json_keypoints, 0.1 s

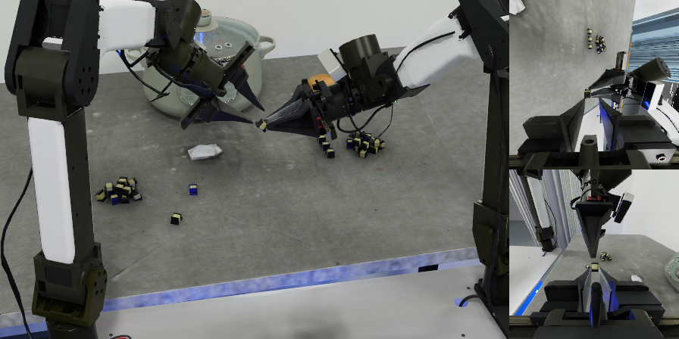R 305 -26 150, -1 97 -24, 100 2 1, 12. L 300 7 176, 2 -74 -67, 2 -67 74, 25. Camera -756 208 748, 83 -16 -53, -19 -98 0
{"right": {"points": [307.1, -142.0, 178.8, 289.1, -25.9, 149.6, 321.6, -25.3, 149.8]}, "left": {"points": [297.3, 96.1, 256.2, 300.3, -8.0, 192.4, 299.4, 22.2, 159.0]}}

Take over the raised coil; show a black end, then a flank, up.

{"right": {"points": [306.0, -143.2, 184.0, 293.4, -26.6, 156.9, 313.4, -26.0, 157.2]}, "left": {"points": [297.3, 96.1, 256.2, 300.4, -8.2, 192.6, 299.5, 22.3, 158.8]}}
